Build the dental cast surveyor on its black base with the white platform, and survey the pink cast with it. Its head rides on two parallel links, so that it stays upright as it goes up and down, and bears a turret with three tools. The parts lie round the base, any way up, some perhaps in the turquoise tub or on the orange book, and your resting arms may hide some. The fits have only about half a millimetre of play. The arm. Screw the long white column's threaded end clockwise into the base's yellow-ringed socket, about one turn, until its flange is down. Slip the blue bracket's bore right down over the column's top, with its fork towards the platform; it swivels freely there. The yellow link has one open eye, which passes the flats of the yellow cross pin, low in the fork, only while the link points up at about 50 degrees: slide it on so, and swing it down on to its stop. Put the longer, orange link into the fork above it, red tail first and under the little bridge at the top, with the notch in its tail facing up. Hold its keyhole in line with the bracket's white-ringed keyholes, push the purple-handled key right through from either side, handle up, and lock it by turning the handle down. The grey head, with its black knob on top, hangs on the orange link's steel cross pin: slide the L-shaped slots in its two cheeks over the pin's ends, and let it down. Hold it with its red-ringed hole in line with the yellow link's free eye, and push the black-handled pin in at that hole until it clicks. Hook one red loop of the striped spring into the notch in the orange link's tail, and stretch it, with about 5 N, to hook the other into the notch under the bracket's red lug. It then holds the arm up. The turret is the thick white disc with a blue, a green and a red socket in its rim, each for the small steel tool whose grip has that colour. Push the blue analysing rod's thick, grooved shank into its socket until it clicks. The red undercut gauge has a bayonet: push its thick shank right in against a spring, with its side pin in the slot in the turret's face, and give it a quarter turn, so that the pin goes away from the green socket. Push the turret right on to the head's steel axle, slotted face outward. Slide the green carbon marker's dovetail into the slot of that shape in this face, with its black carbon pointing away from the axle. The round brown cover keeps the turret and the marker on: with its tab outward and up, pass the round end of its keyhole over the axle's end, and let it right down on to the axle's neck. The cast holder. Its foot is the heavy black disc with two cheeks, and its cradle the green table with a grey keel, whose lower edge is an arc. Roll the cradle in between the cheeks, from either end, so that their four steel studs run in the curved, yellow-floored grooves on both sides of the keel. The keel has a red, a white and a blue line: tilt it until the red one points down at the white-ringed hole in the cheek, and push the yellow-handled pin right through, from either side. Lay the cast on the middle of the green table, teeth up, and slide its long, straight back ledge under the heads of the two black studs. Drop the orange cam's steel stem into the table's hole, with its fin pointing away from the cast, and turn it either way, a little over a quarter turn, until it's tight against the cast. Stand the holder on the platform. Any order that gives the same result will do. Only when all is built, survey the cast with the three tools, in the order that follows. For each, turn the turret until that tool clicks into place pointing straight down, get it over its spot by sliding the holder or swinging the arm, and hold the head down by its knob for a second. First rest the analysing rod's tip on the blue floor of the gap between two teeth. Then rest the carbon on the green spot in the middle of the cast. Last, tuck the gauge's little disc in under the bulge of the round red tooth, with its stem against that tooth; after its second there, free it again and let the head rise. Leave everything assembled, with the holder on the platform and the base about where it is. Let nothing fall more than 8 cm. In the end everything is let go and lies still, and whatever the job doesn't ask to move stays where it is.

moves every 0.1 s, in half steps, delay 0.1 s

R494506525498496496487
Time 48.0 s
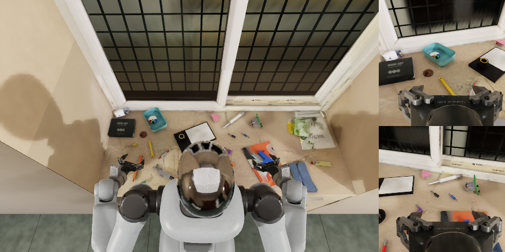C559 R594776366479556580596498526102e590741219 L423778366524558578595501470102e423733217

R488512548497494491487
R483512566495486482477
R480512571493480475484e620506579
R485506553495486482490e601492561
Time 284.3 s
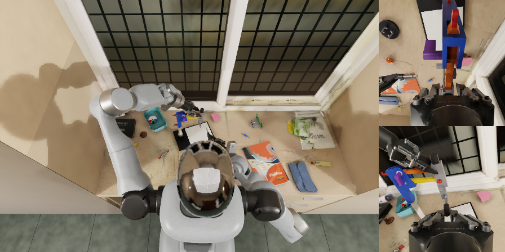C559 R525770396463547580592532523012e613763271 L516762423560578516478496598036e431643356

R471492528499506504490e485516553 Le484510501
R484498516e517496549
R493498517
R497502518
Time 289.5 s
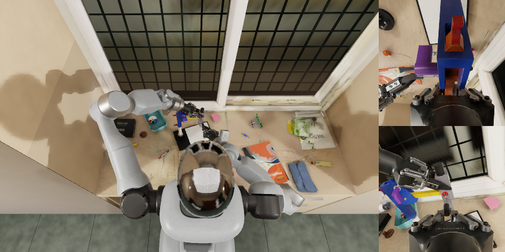C559 R518768410465548580592535519013e616761299 L520766424570570517479498598025e426653360

R500500507
R500496507e511488520
Re510490514
hold
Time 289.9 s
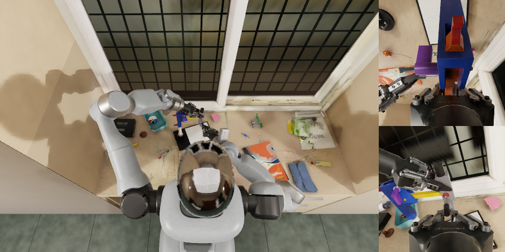C559 R517768412465550579592535519013e617760302 L520767424570570517479497598025e426653360

hold
hold
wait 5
R495502497500502500490
R492502494499504502490
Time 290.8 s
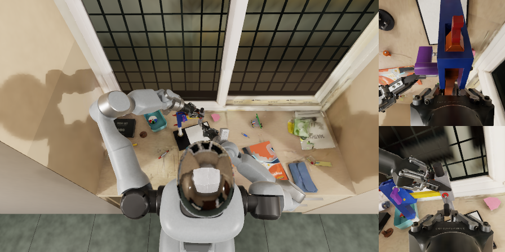C559 R518768412466550580592534519013e617760303 L520766424570570517479497598025e425654360

R489500495
R494498498e506492512
Re509490511
hold
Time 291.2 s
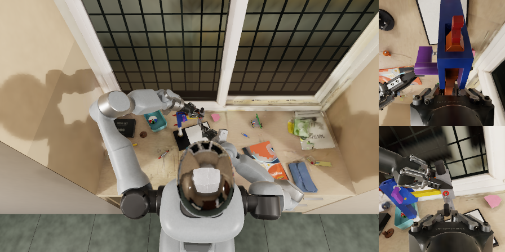C559 R516769411466550580592535517013e616760303 L520766425570570517479497598025e425654360

hold
hold
hold
hold
hold
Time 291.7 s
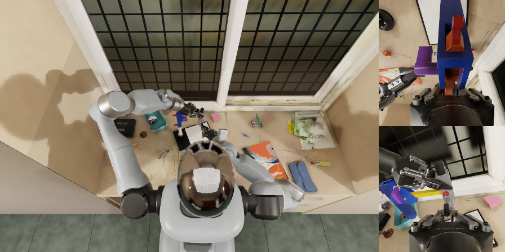C559 R516769411466550580592535517013e617760304 L520766425570570517479497598025e425654360

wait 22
R499500504500498500490
R500500507
R501502508498498499490e513484516
R501502506e517482517
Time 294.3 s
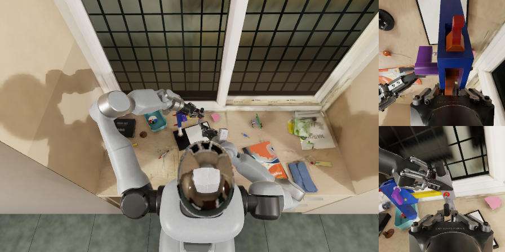C559 R516768412465550579592535518013e618759305 L520766425570570517479497598025e425654360

R501502508501496498490
R500504507
R501504506
R499502504
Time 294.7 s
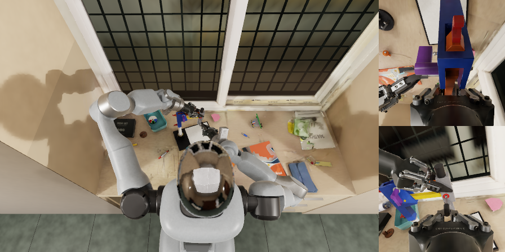C559 R516768413464550579592535520013e620757307 L520766425570570517479497598025e425654360

R498502503
R499502504e509490511
R500504507e511488512
R500506507
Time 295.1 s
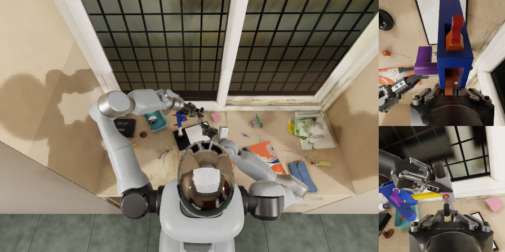C559 R516768413464550579592535520013e620756308 L520766425570570517479497598025e425654360

R498508506
R497506505 L501502496
R495504507 L501502496
R497504508 L502502494
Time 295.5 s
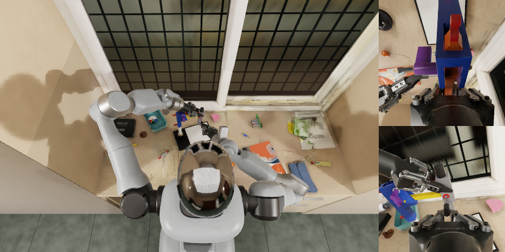C559 R516768414464550579592534520013e621755309 L520766426569570518478497598025e425654360

R499504509 L503500495
R500506507 L505502493
R499506504e504494505 L503502492
R499506504e504494505 L503502492
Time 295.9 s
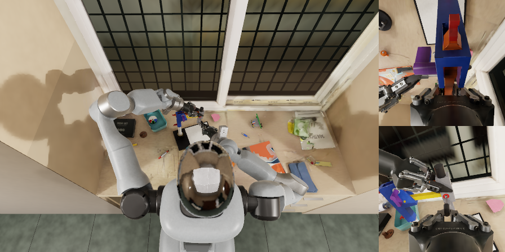C559 R516768415464550579592534520013e621755310 L520766426569570518478497597025e425654360

R501504506 L504502491
R501504506 L504502491
R502504504 L504502491
R502504504 L504502491
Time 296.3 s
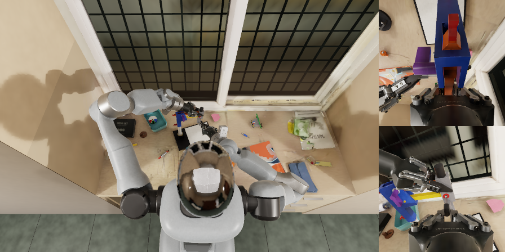C559 R516768415464550579592535520012e621754311 L519766426569570518478496597025e425654360

R500504503 L504502491
R500504503 L504502491
R502504504 L504502491
R502504504 L504502491
R500504503 L504502491
R500504503 L504502491
R502500497 L504502491
R502496490 L504502491
R503498492 L505502493
R503500500
R503502502
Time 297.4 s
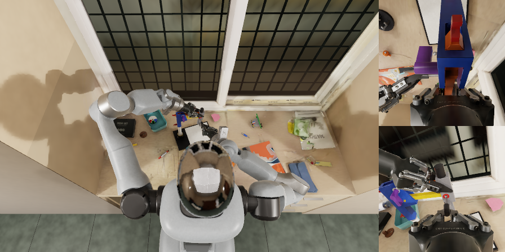C559 R516768413464550579592534520012e622754310 L520766425570570517479497598025e425653360

R500504503
R498504503
R496504502
R496500502
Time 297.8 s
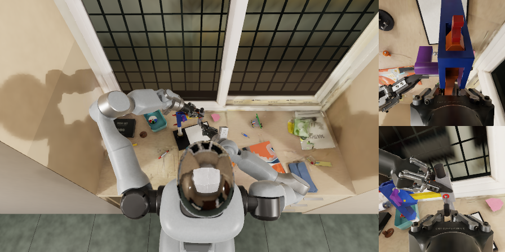C559 R516768413464550579592534520012e622754310 L520766425570570517479497598025e425654360

R496498502
R498498503
R498496503
R499498504
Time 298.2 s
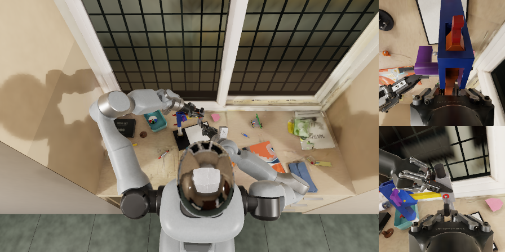C559 R516768414464550579592534520012e621754310 L520766425570570517479497598025e425654360

R501498506
R501500506
R499502504
R497502505
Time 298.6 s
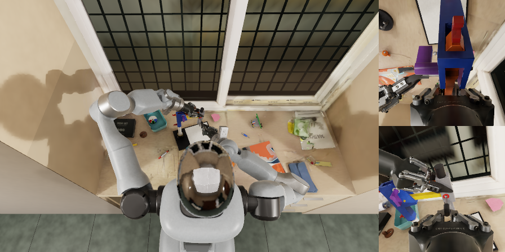C559 R516768414464550579592534520012e622754310 L520767425570570517479497598025e425654360

R495502504
R495500504
R495498504
R497500505
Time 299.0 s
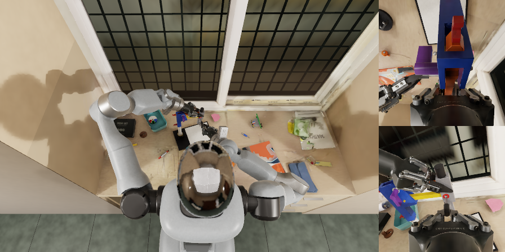C559 R516768414465550579592534520012e621754310 L520767425569570518478497598025e425654360

R498500506
R498500506
R498500503e503494507
R498500503
R499500504
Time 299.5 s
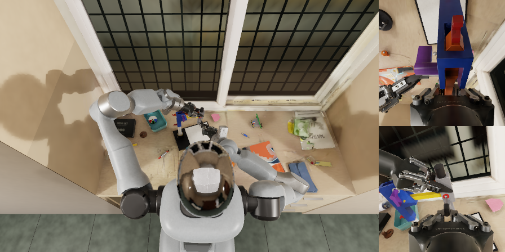C559 R516768414464550579592534519012e621754311 L520766426569570518478497598025e425654360

R498500503
R498500503
R498500503 L501500496
R498500503 L501500496
R498500503
R498500503
R498500503
R498500503
R498500503
R498498499
R499494494
R502496497
R504498501
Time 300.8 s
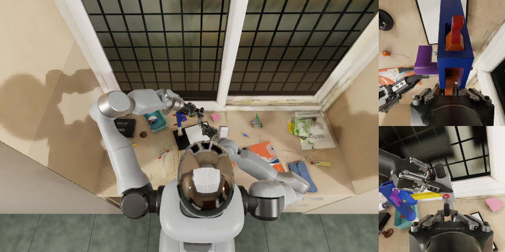C559 R516768414464551579592534519012e622753311 L520766425570570517479497598025e425654360

R503502502
R502506504
R498504503
R493504503
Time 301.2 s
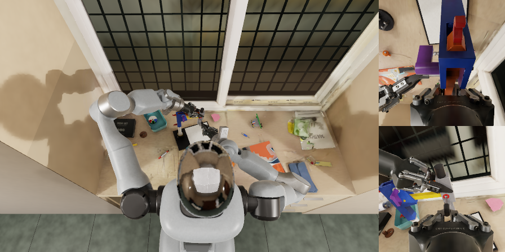C559 R516768414464550579592535520012e622753310 L520767425570570517479497598025e425654360

R493500503
R493498503
R495496504
R498494503
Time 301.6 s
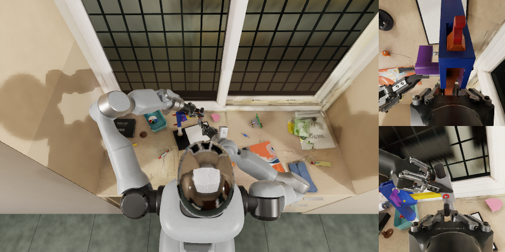C559 R516768414465550579592534519012e622753311 L520767425570570517479497598025e425654360

R501496506
R504498505
R503502507
R500504507
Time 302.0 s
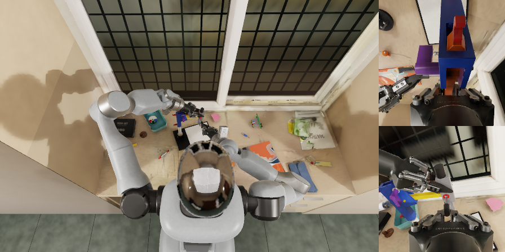C559 R516768414464551578592534520012e622753311 L520767425570570517479497598025e425654360

R498504506
R494504505
R494502505
R492498504
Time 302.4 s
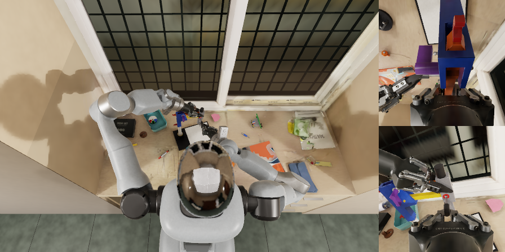C559 R516768414464550579592534520012e622753311 L520766425569570518478497598025e425654360

R497498505
R499500504
R499500504
R499500504
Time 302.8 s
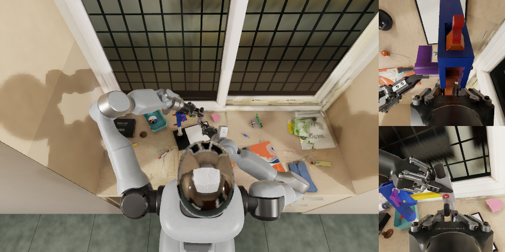C559 R516768414465550579592534519012e622753311 L520766426569570518478497598025e425654360

R499500504
R499500504 L502500497
R499500504
R499500504 L501500496
R499500504 L501500496
R499500504 L502500497
R499500504 L502500497
R499500504 L501500496
R499500504 L501500496
R499500504 L502500497
R499500504 L502500497
R500500500 L501500496
R502500494 L501500496
R501500491
R502500490
R502500487
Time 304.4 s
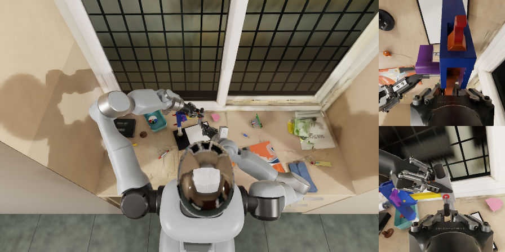C559 R516768413464550579592534520012e622753310 L520766424570570517479498598025e425654360

R502500487 L499500504
R500500493 L499500504
L499500504
L499500504
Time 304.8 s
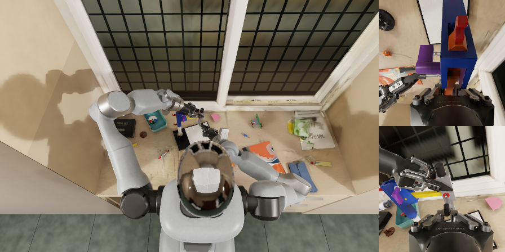C559 R517768412464550579592535520012e623753309 L520766424570570517479498598025e425654360

L499500504
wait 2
R498504496503506500490
R495506494504510501490
R487506491
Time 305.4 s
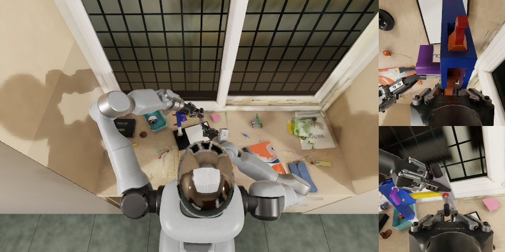C559 R517768412467549581593534517012e622754309 L520766425570570517479497598025e425654360

R491502496
R497500500
hold
hold
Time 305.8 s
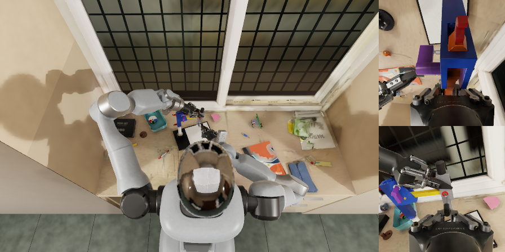C559 R516769411468549581593534516012e621755308 L520767425570570517479497598025e425654360

hold
hold
hold
hold
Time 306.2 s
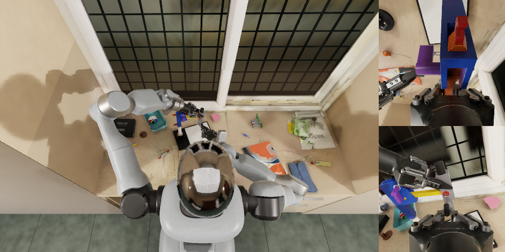C559 R516769411468548581593534516012e621755308 L520767425570570517479497598025e425654360

hold
hold
hold
hold
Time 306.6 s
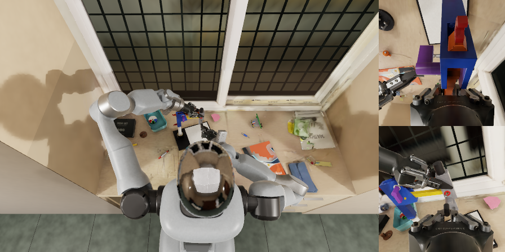C559 R516769411468548581592534516012e621755308 L520767425570570517479497598025e425654360

hold
hold
hold
hold
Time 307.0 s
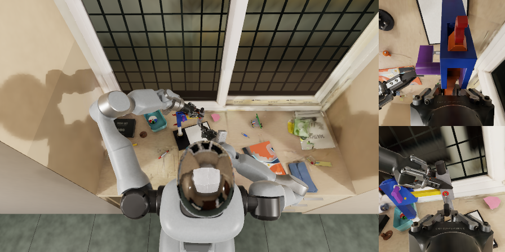C559 R516769411468548581592534516012e621755308 L520767425570570517479497598025e425654360

hold
hold
hold
hold
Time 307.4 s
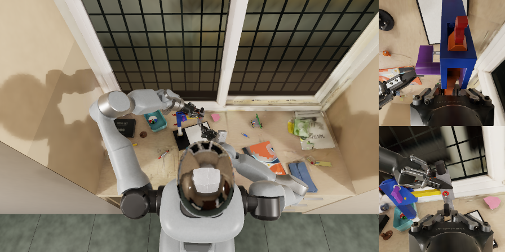C559 R516769411468548581592534516012e621755308 L520767425570570517479497598025e425654360

hold
hold
hold
hold
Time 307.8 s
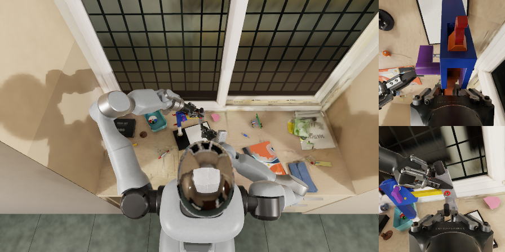C559 R516769411468548581592534516012e621755308 L520767425570570517479497598025e425654360

hold
hold
hold
hold
